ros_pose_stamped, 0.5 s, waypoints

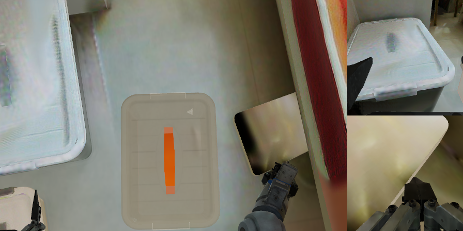R 286 -421 17, 51 -49 -71, -57 -81 15, 0. L 302 220 386, 96 -12 -26, -13 -99 -2, 101. Camera 230 -91 1258, 19 -3 -98, -15 -99 0
right_pose: {position: {x: 0.2856, y: -0.4210, z: 0.0175}, orientation: {x: 0.889, y: -0.250, z: 0.338, w: 0.181}}
right_gripper: {position: 0.0000}
left_pose: {position: {x: 0.3016, y: 0.2200, z: 0.3864}, orientation: {x: 0.793, y: -0.060, z: 0.606, w: 0.032}}
left_gripper: {position: 0.1014}

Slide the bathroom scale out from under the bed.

right_pose: {position: {x: 0.3029, y: -0.4583, z: 0.0149}, orientation: {x: 0.876, y: -0.264, z: 0.351, w: 0.201}}
